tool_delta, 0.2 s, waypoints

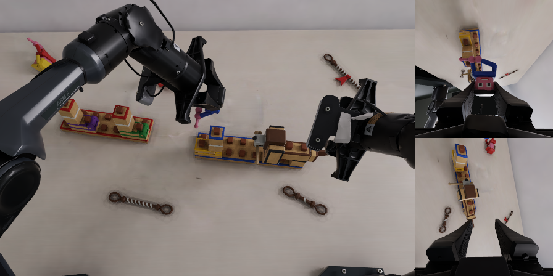R 223 496 288, -17 82 55, 26 -50 83, 47. L 13 500 359, 58 81 6, 16 -19 97, 37. Camera 698, 0 88 47, 100 0 0

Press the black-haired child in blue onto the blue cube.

R500500500500500500501 L486477496508490485463
